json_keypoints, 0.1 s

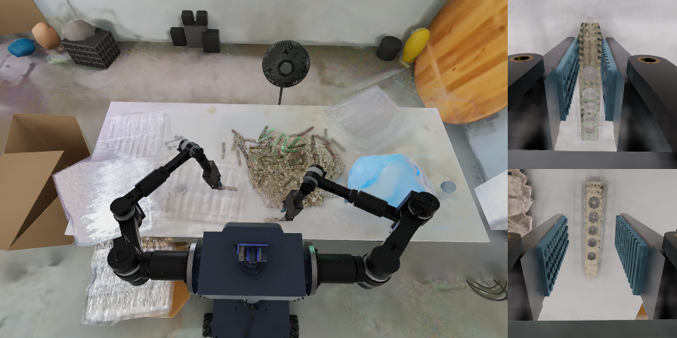R 312 -158 75, -2 17 -98, -99 -13 0, 33. L 486 191 22, -2 -18 -98, 100 -10 0, 15. Camera -132 5 1381, 47 0 -88, 2 -100 1
{"right": {"points": [314.1, -179.1, 192.9, 338.0, -154.9, 74.7, 285.1, -162.0, 74.7]}, "left": {"points": [488.2, 212.4, 140.1, 503.3, 189.1, 22.1, 468.8, 192.5, 22.1]}}

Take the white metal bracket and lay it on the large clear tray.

{"right": {"points": [314.2, -180.3, 187.9, 339.1, -156.2, 69.8, 284.9, -163.0, 69.6]}, "left": {"points": [488.2, 212.4, 140.1, 513.5, 188.1, 22.1, 458.7, 193.5, 22.1]}}
